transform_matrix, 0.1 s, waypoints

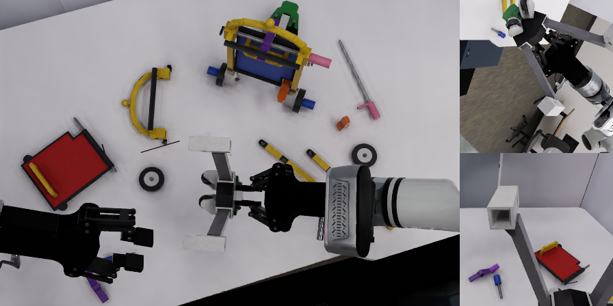R 296 -11 209, 36 74 -56, 93 -32 18, 14. L 246 132 368, -37 -86 -34, 44 -49 76, 37. Camera 163 50 978, 25 -7 -97, -27 -96 0
right matrix: 0.045 0.930 0.365 0.296 0.592 -0.319 0.740 -0.011 0.805 0.183 -0.565 0.209; gripper: 0.014
left matrix: 0.821 0.436 -0.370 0.246 -0.129 -0.489 -0.863 0.132 -0.557 0.756 -0.345 0.368; gripper: 0.037

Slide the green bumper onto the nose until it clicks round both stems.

right matrix: -0.200 0.892 0.406 0.309 0.752 -0.126 0.647 -0.010 0.629 0.435 -0.645 0.195; gripper: 0.000
left matrix: 0.820 0.433 -0.376 0.247 -0.137 -0.489 -0.861 0.132 -0.556 0.757 -0.342 0.369; gripper: 0.036
